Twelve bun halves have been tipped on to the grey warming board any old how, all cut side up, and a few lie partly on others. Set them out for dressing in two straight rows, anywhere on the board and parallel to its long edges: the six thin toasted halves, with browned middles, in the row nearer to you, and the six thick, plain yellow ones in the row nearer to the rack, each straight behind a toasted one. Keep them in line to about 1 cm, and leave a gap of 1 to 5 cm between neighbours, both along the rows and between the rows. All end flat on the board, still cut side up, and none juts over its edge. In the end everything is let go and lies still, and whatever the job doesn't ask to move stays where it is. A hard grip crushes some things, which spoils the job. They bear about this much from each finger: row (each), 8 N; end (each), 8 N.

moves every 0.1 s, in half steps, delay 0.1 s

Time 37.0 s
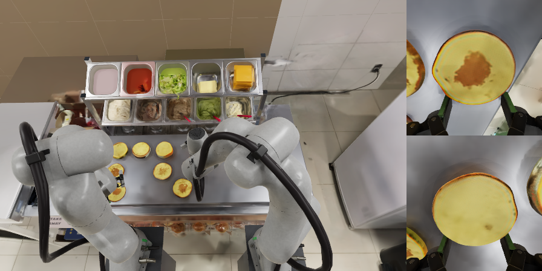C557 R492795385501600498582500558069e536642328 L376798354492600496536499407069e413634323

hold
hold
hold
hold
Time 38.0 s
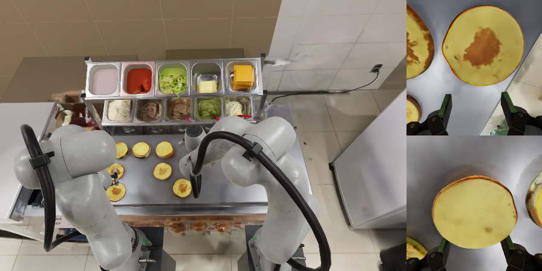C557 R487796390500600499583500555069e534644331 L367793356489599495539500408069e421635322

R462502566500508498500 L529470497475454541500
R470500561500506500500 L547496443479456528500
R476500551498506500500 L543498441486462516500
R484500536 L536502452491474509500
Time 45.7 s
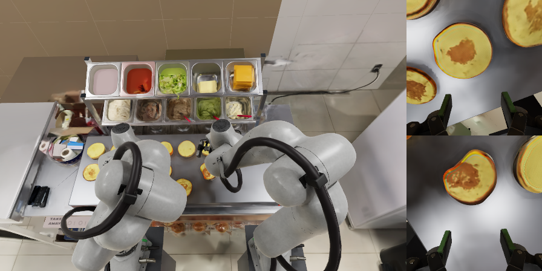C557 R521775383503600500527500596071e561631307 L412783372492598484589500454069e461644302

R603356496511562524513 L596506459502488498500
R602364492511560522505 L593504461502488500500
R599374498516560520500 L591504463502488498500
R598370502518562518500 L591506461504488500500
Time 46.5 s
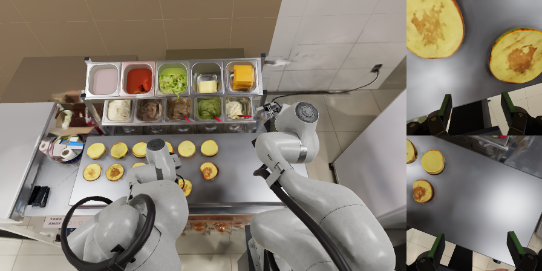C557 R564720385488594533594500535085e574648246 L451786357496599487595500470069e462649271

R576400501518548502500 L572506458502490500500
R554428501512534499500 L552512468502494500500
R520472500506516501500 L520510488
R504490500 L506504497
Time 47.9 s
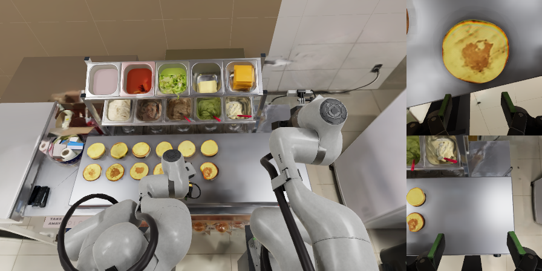C557 R579700386499588547600500502085e564655237 L465790348496599488597501476069e460652263

L501540506
L508518521
L512508536
L514500568502496500500
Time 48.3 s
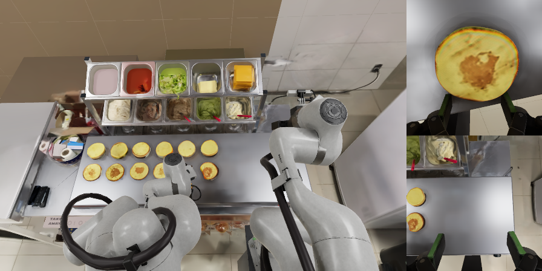C557 R579700386499588547600500502085e564655237 L466797351497599489597500476069e467654271

L514500584502494500500
L515502588e538516569
L516502583502498500500e530512570
L513502562
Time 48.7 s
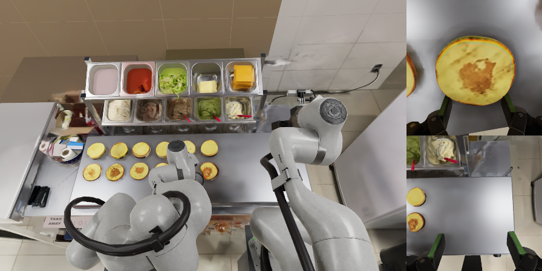C557 R579700386499588547600500502085e564655237 L469797367498600490598500479069e475658280

L509502543
L502504516
L499502506
L498500498
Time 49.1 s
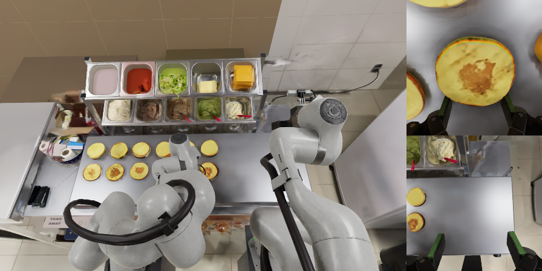C557 R579700386499588547600500502085e564655237 L470797375497600491598501479069e477659287

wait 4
L497444492
L494388483
L474384481504496497500
L450422494510496497500e436460446
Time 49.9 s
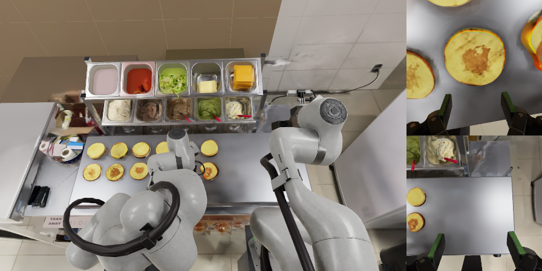C557 R579700386499588547600500502085e564655237 L469784374498600492598500480069e470654280

L414416512518494498516e452488428
L401382518523492497516
L392362513525492495513
L394368509525492497500
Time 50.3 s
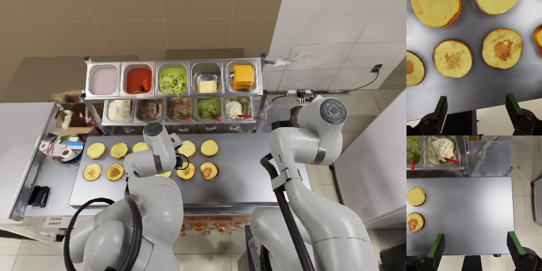C557 R579700386499588547600500502085e564655237 L451763377501600506599500485083e460652264

L391370515523492497500e527578429
L391370517523494497500e543572465
L389370517525494497500
L391368517525492497500
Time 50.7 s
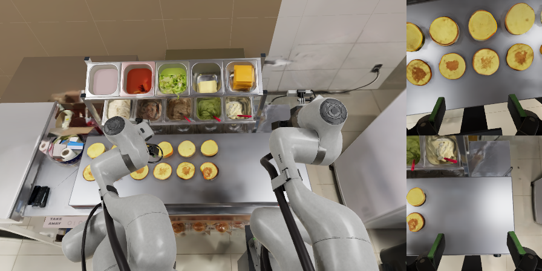C557 R579700386499588547600500502085e564655237 L429736380502597525600501491086e463665250

L393370517523492497500
L393368517522492499500e538494553
L416396514518494500500e541496557
L437424508514496502500
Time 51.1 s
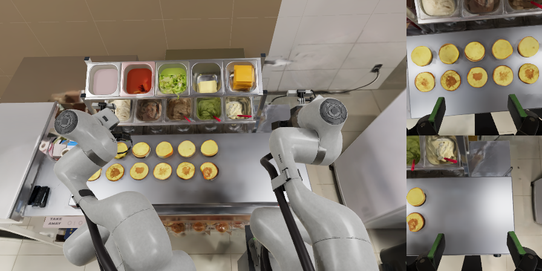C557 R579700386499588547600500502085e564655237 L406709384501591542600500498086e468665255

L477466507506500501500
L498488502e502498504
L504502500e505504505
hold
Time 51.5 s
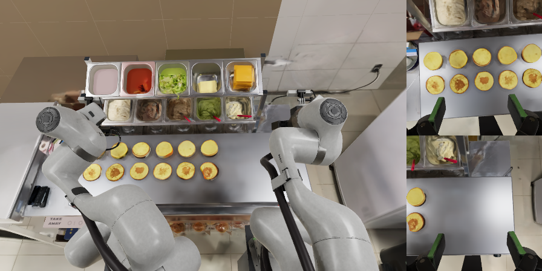C557 R579700386499588547600500502085e564655237 L401703385501589545600500498085e471664260

hold
L504496502
hold
hold
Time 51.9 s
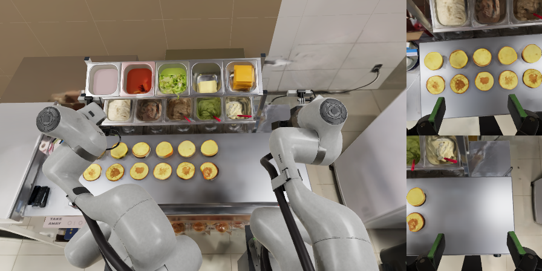C557 R579700386499588547600500502085e564655237 L401702385500589545600500498085e472665261

hold
hold
hold
hold
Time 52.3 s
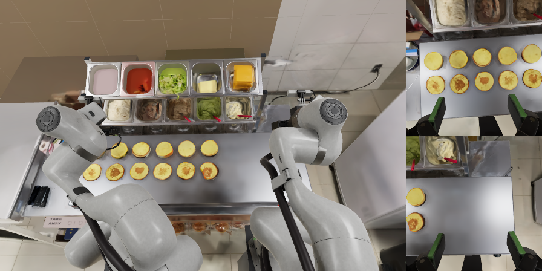C557 R579700386499588547600500502085e564655237 L401702385500589545600500498085e472665261

hold
hold
hold
hold
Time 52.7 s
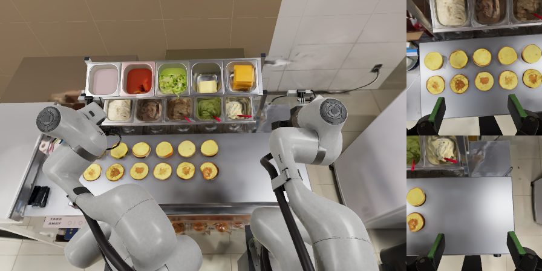C557 R579700386499588547600500502085e564655237 L401702385500589545600500498085e472665261

hold
hold
hold
hold
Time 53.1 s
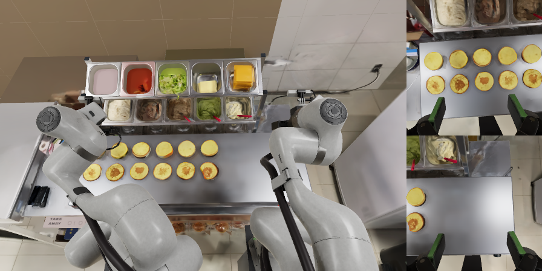C557 R579700386499588547600500502085e564655237 L401702385500589545600500498085e472665261

done
